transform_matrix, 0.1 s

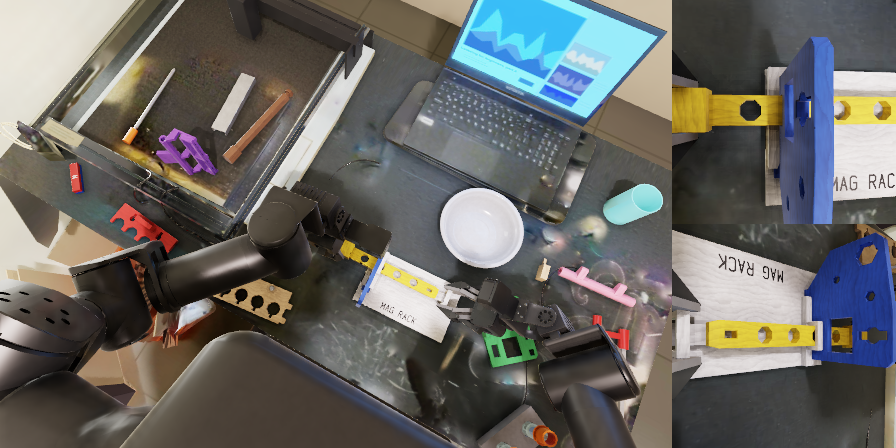R 356 -145 29, -5 71 -71, 100 7 0, 35. L 344 103 37, 2 -25 -97, -100 -5 -1, 32. Camera 166 16 899, 24 13 -96, 49 -87 0
right matrix: -0.046 0.998 -0.052 0.356 0.704 0.069 0.707 -0.145 0.709 -0.004 -0.705 0.029; gripper: 0.035
left matrix: 0.041 -0.999 0.020 0.344 -0.968 -0.045 -0.246 0.103 0.247 -0.009 -0.969 0.037; gripper: 0.032

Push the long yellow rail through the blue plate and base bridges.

right matrix: -0.045 0.998 -0.052 0.356 0.704 0.069 0.707 -0.145 0.709 -0.005 -0.705 0.029; gripper: 0.000
left matrix: 0.041 -0.999 0.017 0.344 -0.968 -0.044 -0.246 0.093 0.247 -0.006 -0.969 0.037; gripper: 0.000
